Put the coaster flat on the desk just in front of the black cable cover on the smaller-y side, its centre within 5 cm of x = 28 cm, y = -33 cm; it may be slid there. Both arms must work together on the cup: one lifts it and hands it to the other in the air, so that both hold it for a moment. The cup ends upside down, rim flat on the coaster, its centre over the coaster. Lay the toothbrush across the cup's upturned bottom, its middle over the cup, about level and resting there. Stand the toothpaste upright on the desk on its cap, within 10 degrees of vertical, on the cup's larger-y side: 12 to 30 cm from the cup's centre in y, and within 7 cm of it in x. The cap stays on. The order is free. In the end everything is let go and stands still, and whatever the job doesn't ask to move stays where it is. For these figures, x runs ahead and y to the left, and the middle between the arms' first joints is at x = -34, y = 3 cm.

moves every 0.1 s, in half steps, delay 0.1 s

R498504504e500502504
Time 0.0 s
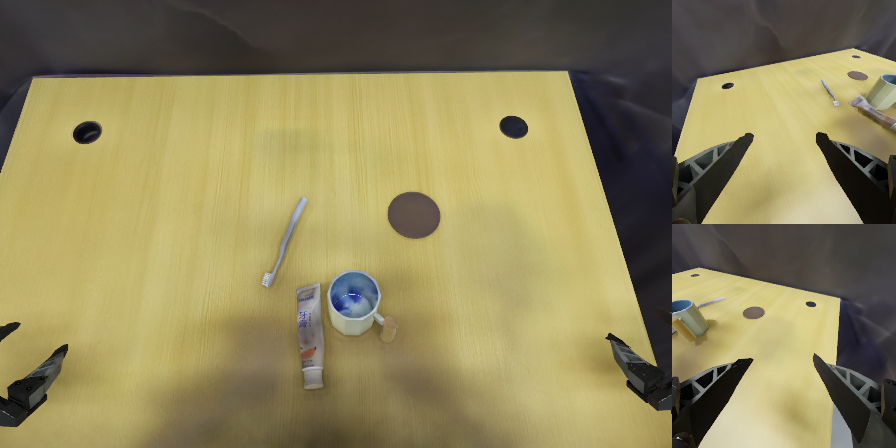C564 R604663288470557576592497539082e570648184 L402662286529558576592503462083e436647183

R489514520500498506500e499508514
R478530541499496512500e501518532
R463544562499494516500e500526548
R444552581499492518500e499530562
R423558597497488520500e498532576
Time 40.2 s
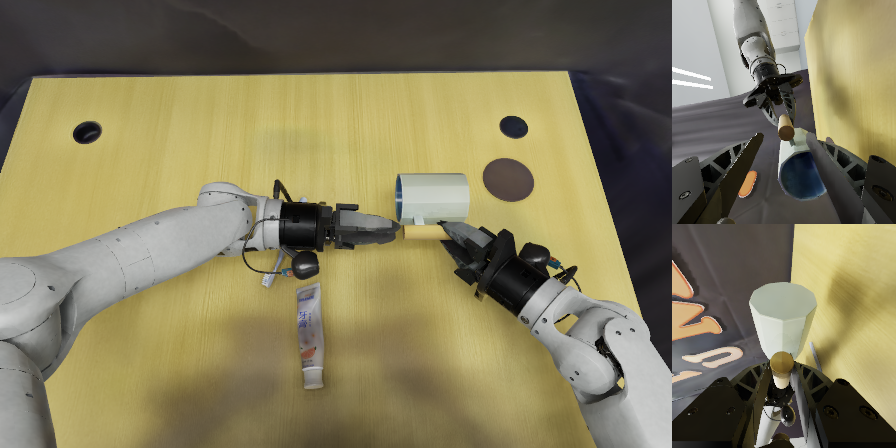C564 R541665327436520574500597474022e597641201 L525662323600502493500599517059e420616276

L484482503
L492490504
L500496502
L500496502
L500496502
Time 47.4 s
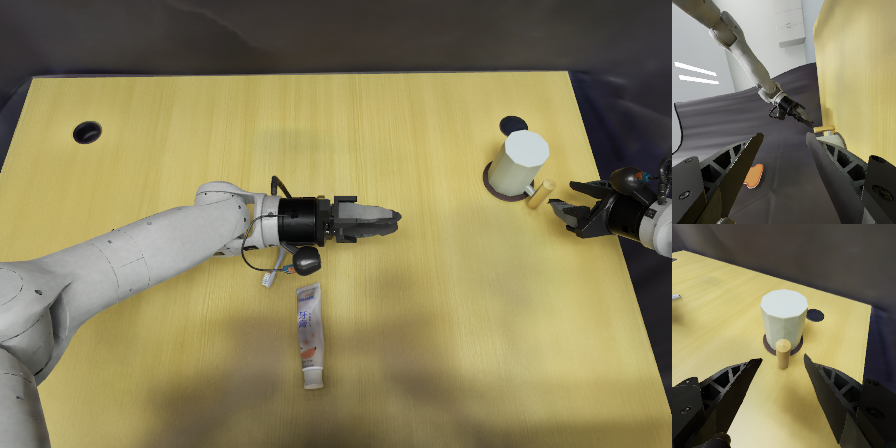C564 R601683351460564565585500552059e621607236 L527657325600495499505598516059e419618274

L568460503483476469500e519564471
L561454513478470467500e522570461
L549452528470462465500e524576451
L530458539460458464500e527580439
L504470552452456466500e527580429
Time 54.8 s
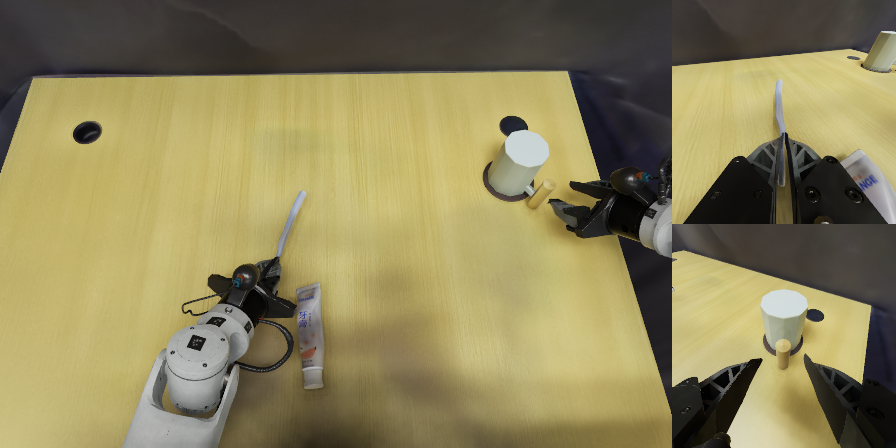C564 R601683351460564565585500552059e621607236 L476697328530551580594500465006e441655199

L567488531501504484494e514514539
L602476547503506476494e521520559
L635464558503508472494e528522577
L661452564503512470494e536520594
L683438563503518470494e539514610
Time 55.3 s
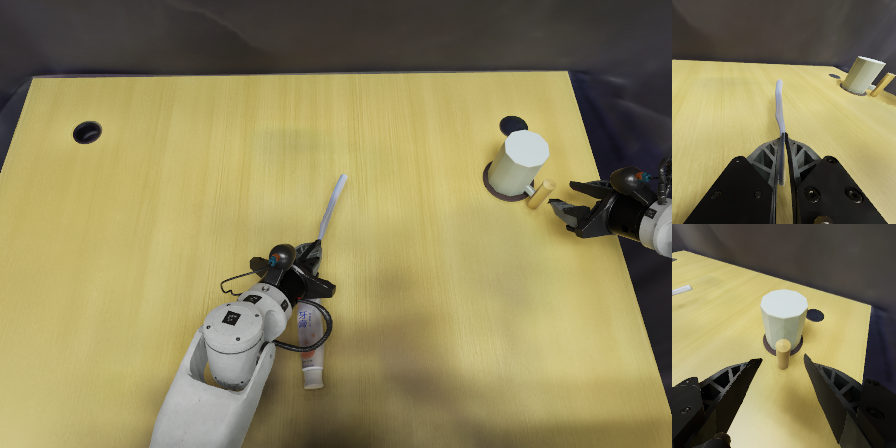C564 R601683351460564565585500552059e621607236 L499694336543545578590483461006e444658210

L698428555501520472494e542504620
L706420546501524478494e546492630
L707418532501528484494e548480634
L695422521502528492494e548464634
L678430512504526502494e550450632
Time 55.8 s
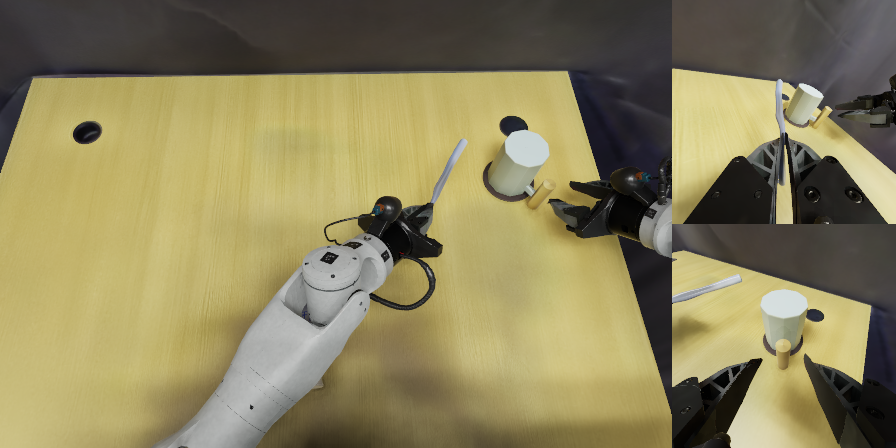C564 R601683351460564565585500552059e621607236 L548679345565536566576464445006e455656239

L654444507506522510494e548438624
L626454510507518516494e547426614
L593468518509514524494e545420602
L565472531513510529494e542414590
L538474542517504529494e539414576
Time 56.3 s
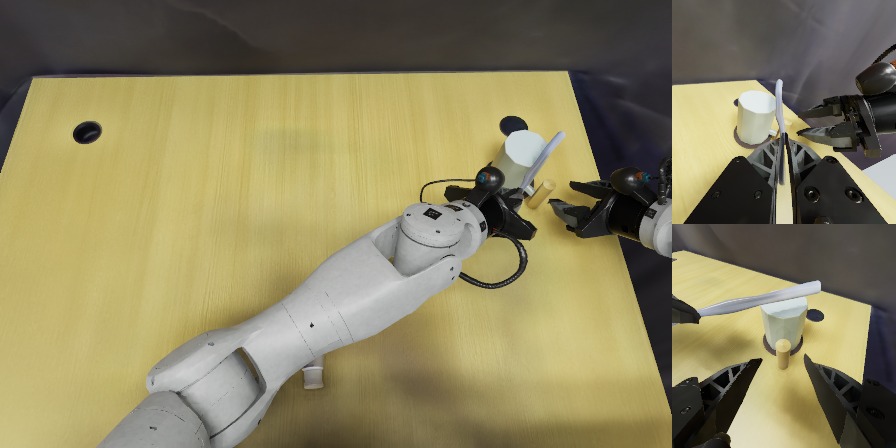C564 R601683351460564565585500552059e621607236 L580671346570544556570473433006e466641266

L516474553519500527494e533420562
L501474556517496525494e530428547
L493470554515494521494e524438535
L494470542513496517494e519452525
L495478528510498510494e511470515
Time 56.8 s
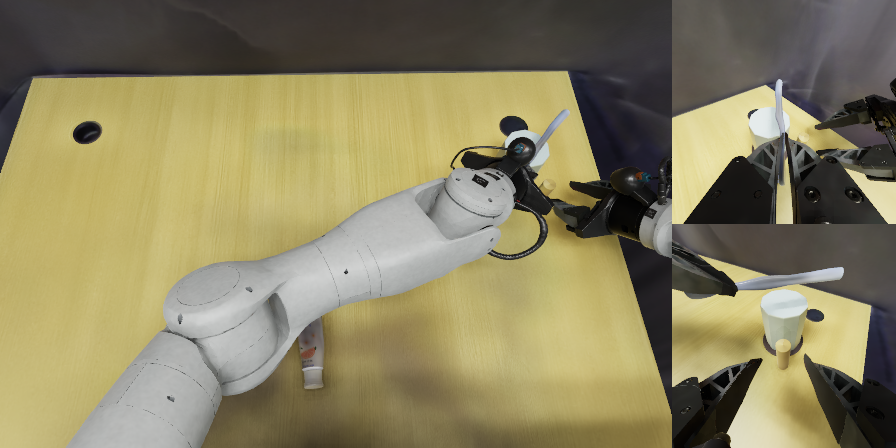C564 R601683351460564565585500552059e621607236 L581668357559552562574496433006e473625279

L499488514504498504494e506488506
L500496506
L502496502
L502496502
L502496502
L500496502
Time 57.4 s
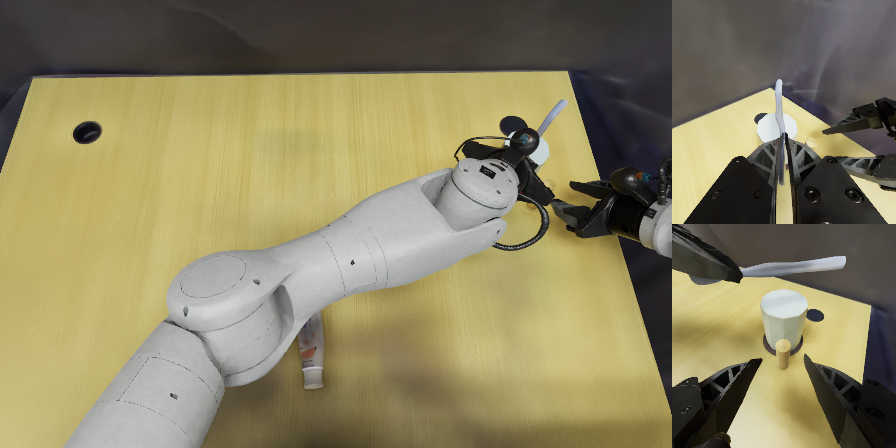C564 R601683351460564565585500552059e621607236 L581666360557552564575499434006e474622280

hold
hold
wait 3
L500512500
L500524500
L502534496
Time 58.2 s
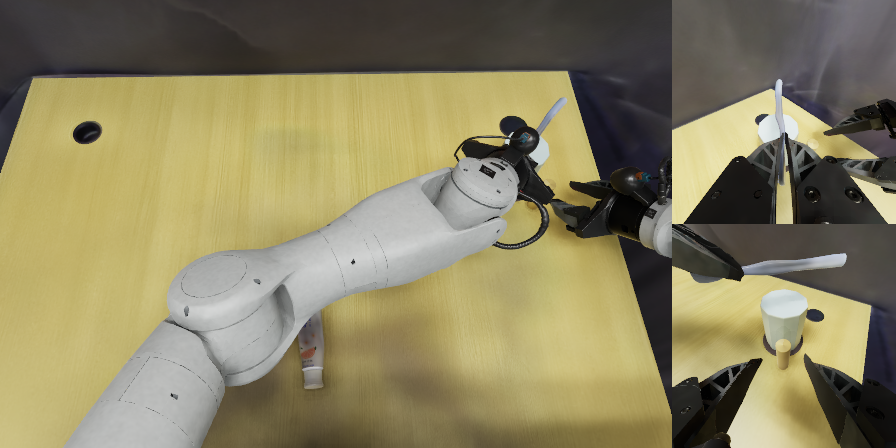C564 R601683351460564565585500552059e621607236 L581666361556551565575500434006e475622280

L504536494
L502536494
L502534494
L502530494
L504522494
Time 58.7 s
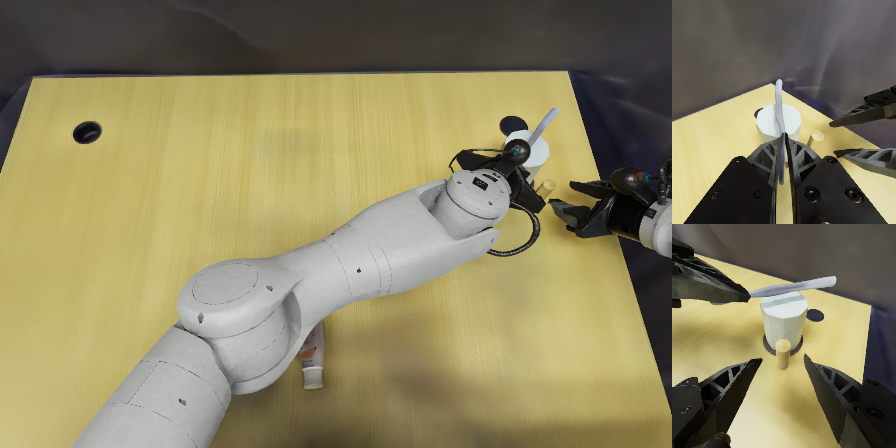C564 R601683351460564565585500552059e621607236 L581674361556552565575500434006e477623278

L504516494
L504514494
L504510494500502500524
L502508496500502500524
L502504496500502500518
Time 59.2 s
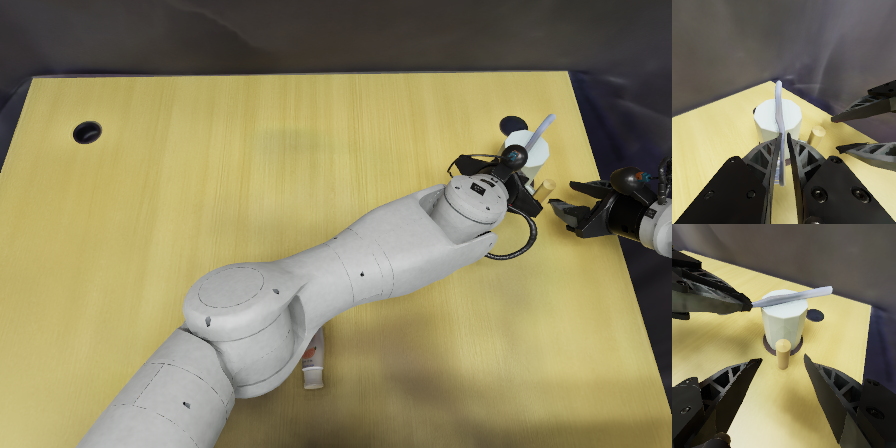C564 R601683351460564565585500552059e621607236 L581676360557552564575500434019e478624278

L502504496
L502504496
L502504496
L502502498
L502490498500500500531
L502476498500500500531
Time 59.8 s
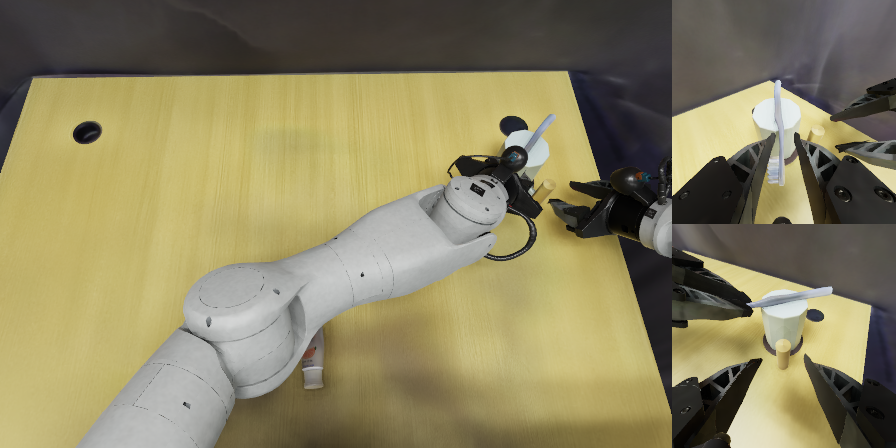C564 R601683351460564565585500552059e621607236 L581676360557552564575500433035e477624278

L500468502500500498518
L496466506
L496466506
L498464504
L498476506
